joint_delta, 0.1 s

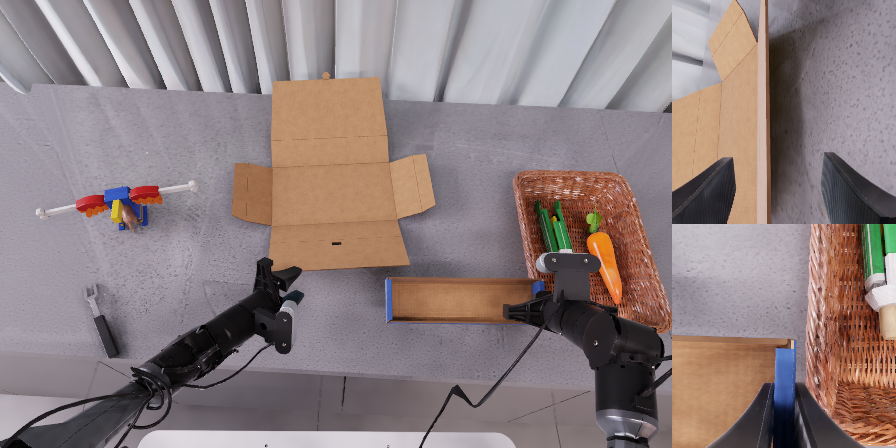R joints -14 64 -55 9 56 -19, 264 -338 132, 53 1 -85, 0 -100 -1, 8. L joints -30 81 -34 34 -16 35, 310 63 78, 68 -58 -45, -57 -2 -82, 45. Camera -3 -10 854, 49 0 -87, 1 -100 0

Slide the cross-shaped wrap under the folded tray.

R500500500500500500492 L517530493513439509499
